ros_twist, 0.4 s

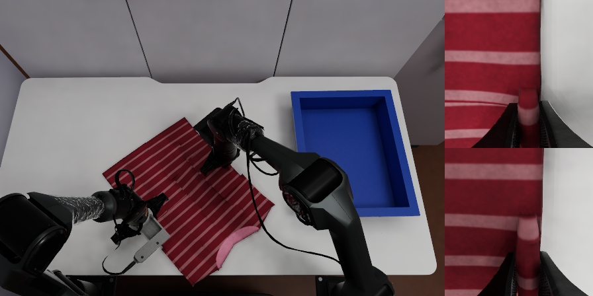R 339 -23 45, -5 -1 -100, 70 -72 -3, 12. L 175 186 16, -1 1 -100, -69 72 1, 12. Camera 11 -16 951, 38 0 -93, 0 -100 0

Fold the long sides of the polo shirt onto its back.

right_twist: {linear: {x: 0.001, y: 0.001, z: 0.001}, angular: {x: 0.00, y: 0.00, z: 0.00}}
right_gripper: {position: 0.000}
left_twist: {linear: {x: 0.000, y: 0.000, z: 0.000}, angular: {x: 0.00, y: 0.00, z: 0.00}}
left_gripper: {position: 0.000}
